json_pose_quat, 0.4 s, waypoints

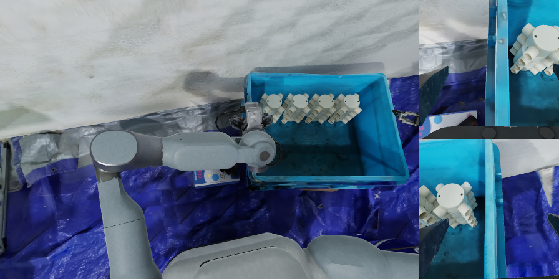R 372 -740 484, 63 -12 -77, -22 -97 -3, 99. L 482 -191 467, 61 -20 -77, -17 -98 12, 100. Camera 162 28 1364, 28 -6 -96, -21 -98 0
{"right": {"position": [0.372, -0.740, 0.484], "rotation": [0.024, 0.935, -0.111, 0.337], "gripper": 0.099}, "left": {"position": [0.482, -0.191, 0.467], "rotation": [0.085, 0.939, -0.062, 0.328], "gripper": 0.100}}

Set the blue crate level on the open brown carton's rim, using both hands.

{"right": {"position": [0.368, -0.734, 0.482], "rotation": [0.018, 0.937, -0.110, 0.331], "gripper": 0.101}, "left": {"position": [0.481, -0.190, 0.476], "rotation": [0.087, 0.937, -0.063, 0.332], "gripper": 0.101}}
